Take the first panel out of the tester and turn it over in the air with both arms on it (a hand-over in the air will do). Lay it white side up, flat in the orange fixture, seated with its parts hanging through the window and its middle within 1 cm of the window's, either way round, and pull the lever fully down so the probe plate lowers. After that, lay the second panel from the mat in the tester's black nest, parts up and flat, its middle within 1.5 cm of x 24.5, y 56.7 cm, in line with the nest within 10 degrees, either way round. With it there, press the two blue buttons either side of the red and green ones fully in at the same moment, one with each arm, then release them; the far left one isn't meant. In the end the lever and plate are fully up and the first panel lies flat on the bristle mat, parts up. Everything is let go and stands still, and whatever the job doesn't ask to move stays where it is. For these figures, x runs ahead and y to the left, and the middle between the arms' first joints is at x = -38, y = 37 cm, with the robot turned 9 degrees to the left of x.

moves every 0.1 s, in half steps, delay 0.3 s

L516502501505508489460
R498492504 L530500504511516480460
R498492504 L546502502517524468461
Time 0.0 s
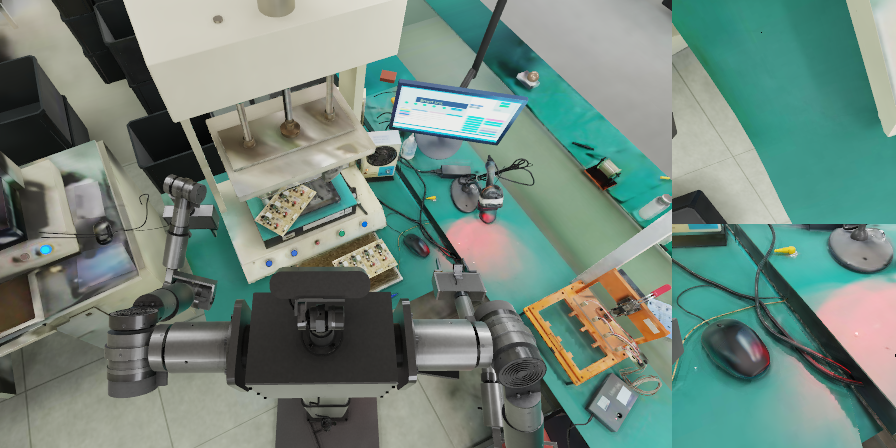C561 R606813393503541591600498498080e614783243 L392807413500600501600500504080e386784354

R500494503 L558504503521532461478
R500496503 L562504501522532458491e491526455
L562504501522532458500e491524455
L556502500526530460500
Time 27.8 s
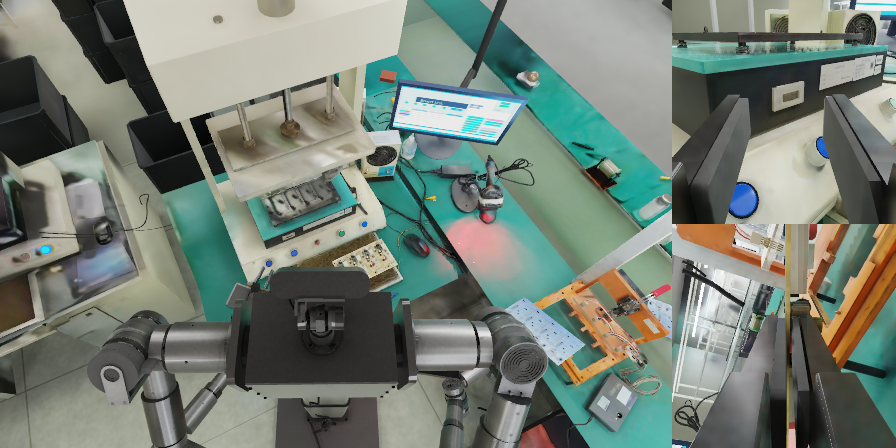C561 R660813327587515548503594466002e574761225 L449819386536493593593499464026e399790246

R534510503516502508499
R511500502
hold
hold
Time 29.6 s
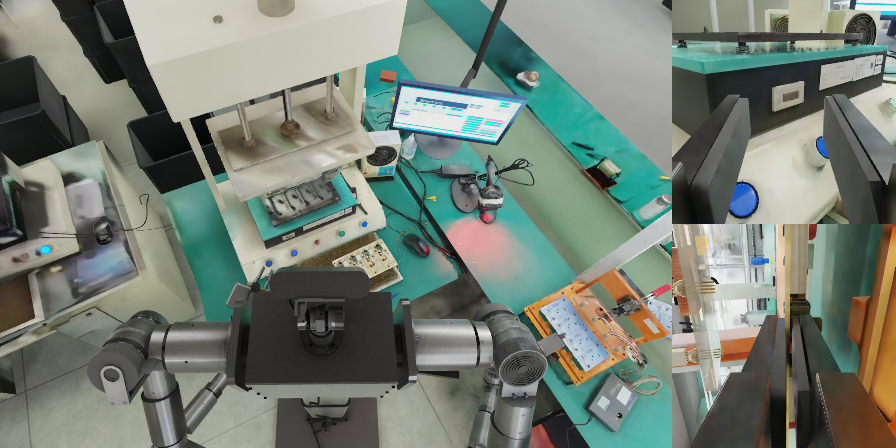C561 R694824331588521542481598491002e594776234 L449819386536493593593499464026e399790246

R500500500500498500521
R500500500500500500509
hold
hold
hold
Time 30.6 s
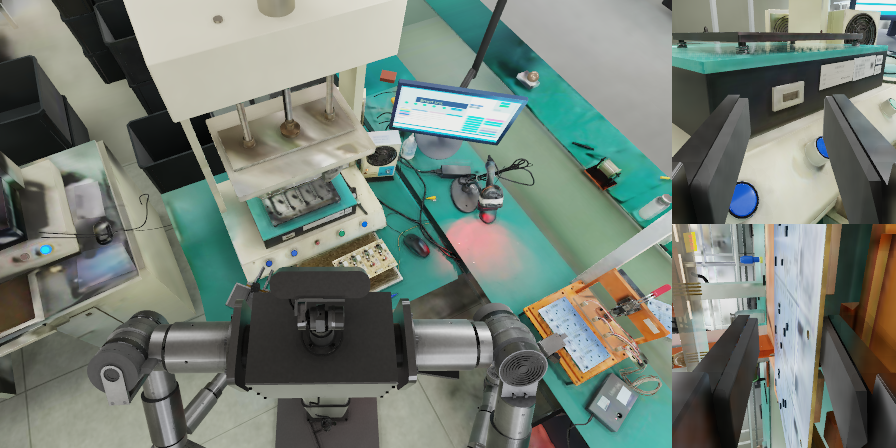C561 R695826331586528542476596486022e592776234 L449819386536493593593499464026e399790246

R455490478491498494500
R463486479468494479500
R478486486447488466500
R484484492441486461500
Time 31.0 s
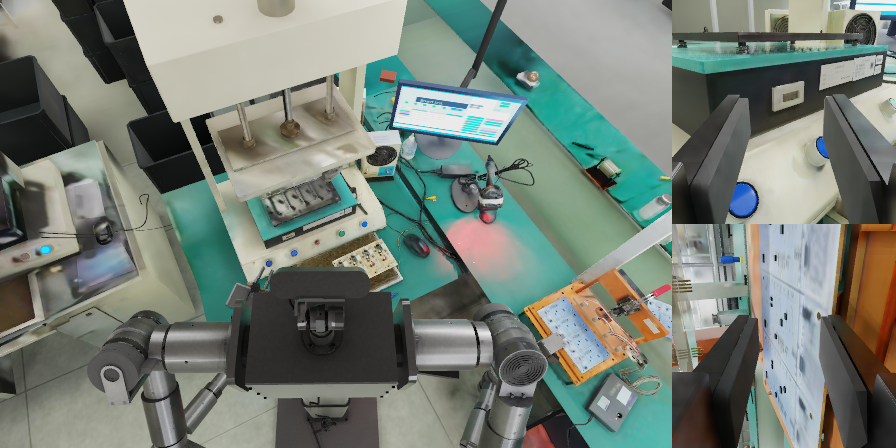C561 R690824329585533541471594482022e586775234 L449819386536493593593499464026e399790246

R486484490440486459500
R486486490440486459500
R486486490438488461500
R486486490438488461500
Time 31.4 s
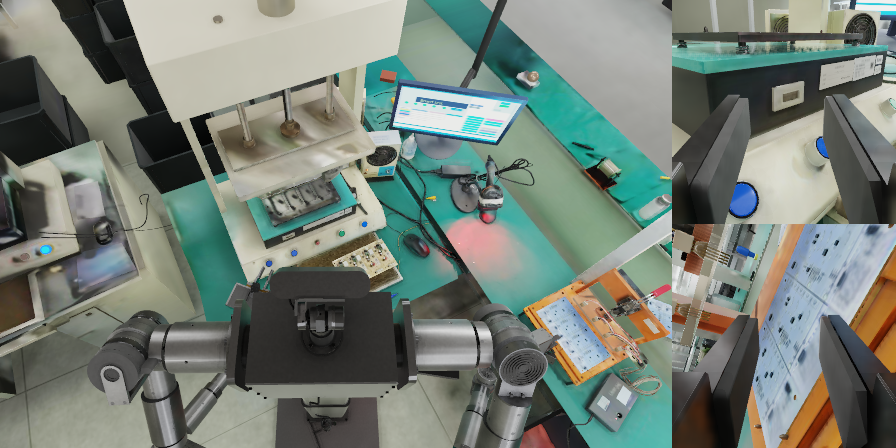C561 R686820327589526538498585447022e582773232 L449819386536493593593499464026e399790246

R486486490441486461500e508488487
R486486490440486459500e513486484
R487484492440486459500
R490488492455490471500
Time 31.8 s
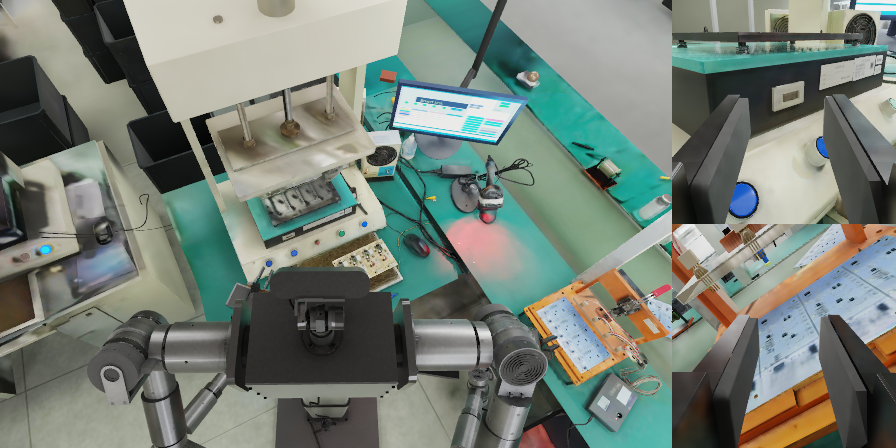C561 R683817325592515537526548416022e581772231 L449819386536493593593499464026e399790246

R493492493468492479500
R498496497483496490500
hold
hold
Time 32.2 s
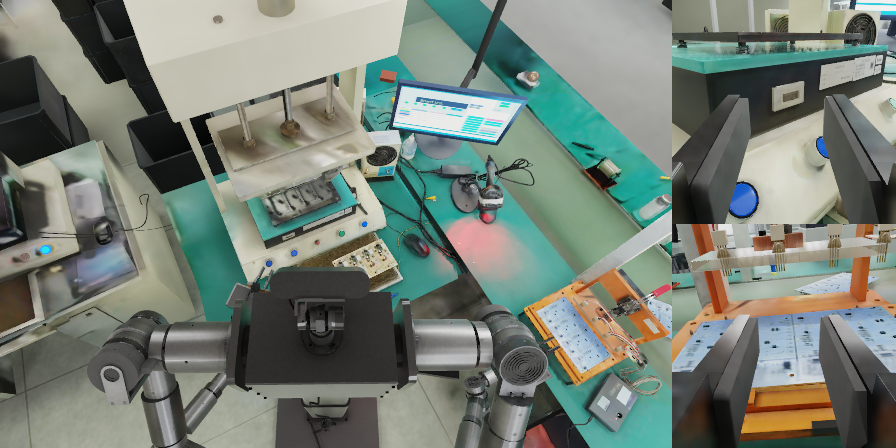C561 R680815324591506541541505409022e582769229 L449819386536493593593499464026e399790246

hold
hold
R521508485501500504538
R543518470501500509538
R574526453500500514519
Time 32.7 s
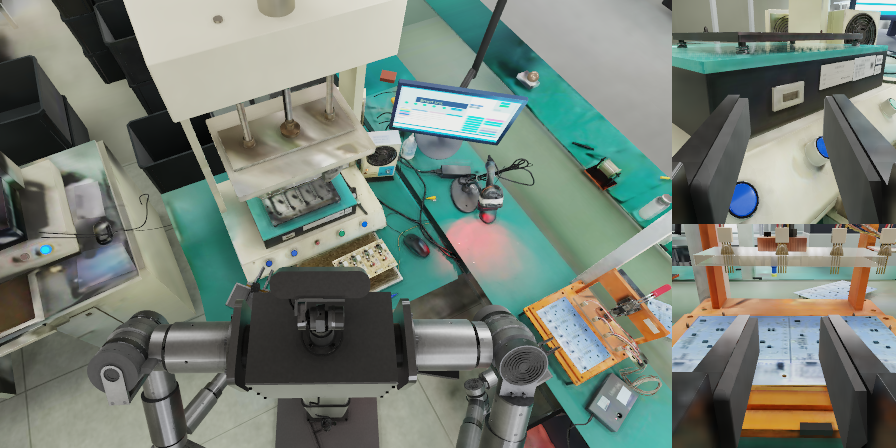C561 R680815323591506542542499409022e583768228 L449819386536493593593499464026e399790246

R597534439499500520500
R595532443500500517500
R582532457499500513500
R555528484
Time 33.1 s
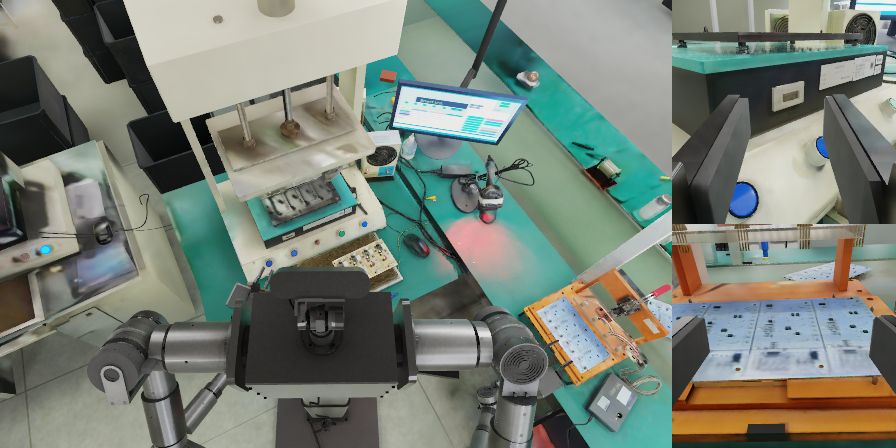C561 R690820316590514542542504409060e590766225 L449819386536493593593499464026e399790246

R530522504
R513516505
R503514505
R501508502
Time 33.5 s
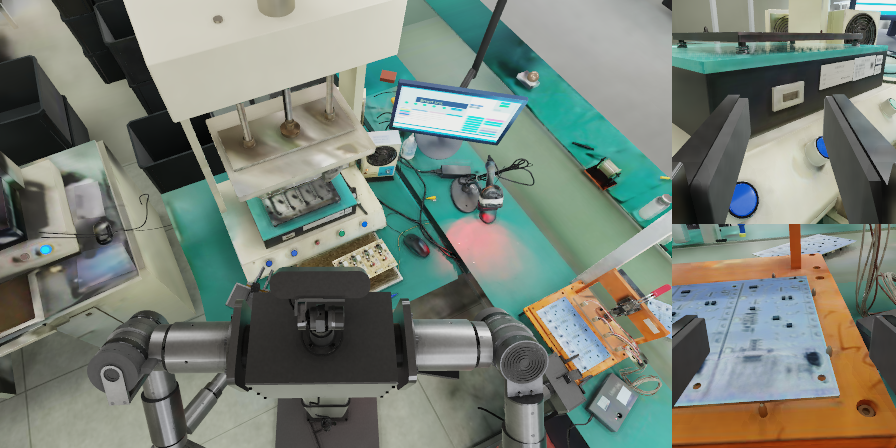C561 R705826309589521541540506409060e601762222 L449819386536493593593499464026e399790246

hold
hold
hold
hold
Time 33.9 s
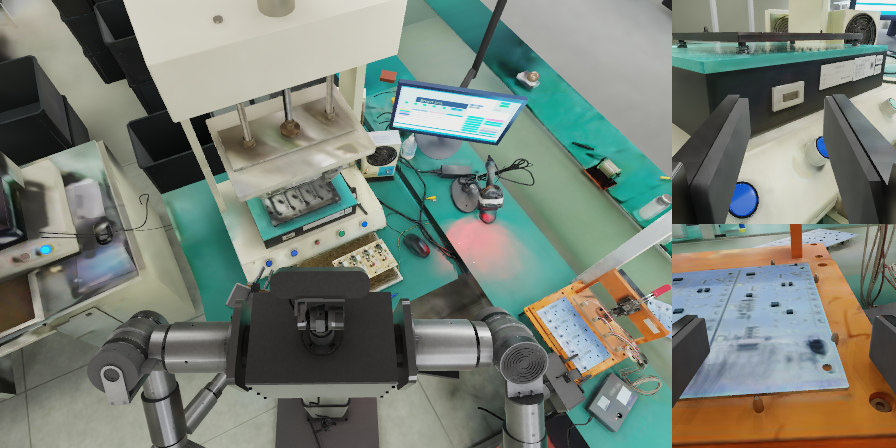C561 R706828309589522541541506409060e603764224 L449819386536493593593499464026e399790246

R500502500
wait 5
R500502500
hold
hold
hold
hold
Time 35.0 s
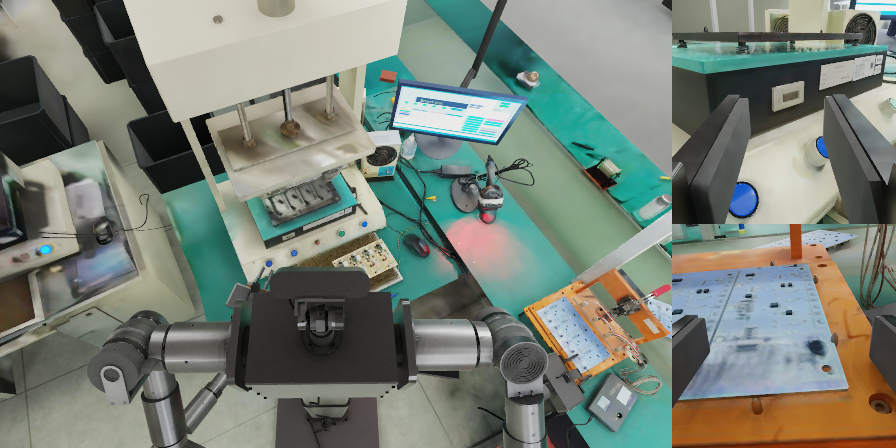C561 R706828309589521541541506409060e603764224 L449819386536493593593499464026e399790246

R498502504
R496502505
R496500505
R499500506
R496500505
R496502505
R496502505
